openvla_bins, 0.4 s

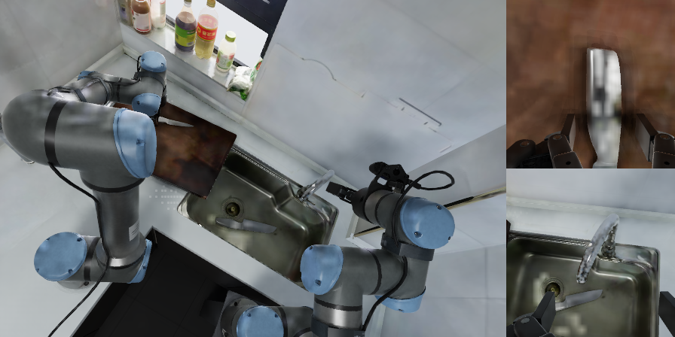R 252 74 732, -10 -6 99, 90 42 11, 88. L -393 -206 1088, -29 40 87, 6 -90 43, 56. Camera 1210, 28 -41 -87

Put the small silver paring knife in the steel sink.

128 128 128 128 128 128 255 128 128 128 128 128 128 48
